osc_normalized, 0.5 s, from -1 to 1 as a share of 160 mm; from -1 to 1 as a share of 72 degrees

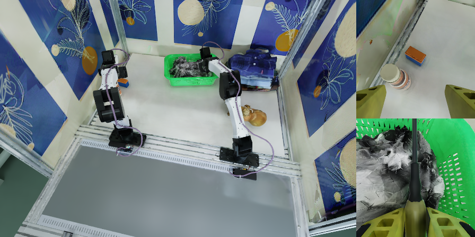R 604 -61 85, 70 1 -71, 23 -95 21, 21. L 306 443 205, 67 28 -69, 39 -92 0, 64. Camera -502 -85 981, 58 12 -81, 20 -98 0

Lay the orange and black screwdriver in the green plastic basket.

[0.005, 0.009, 0.010, 0.002, -0.003, 0.000, 1.00, 0.000, 0.000, 0.000, 0.000, 0.000, 0.000, -0.40]
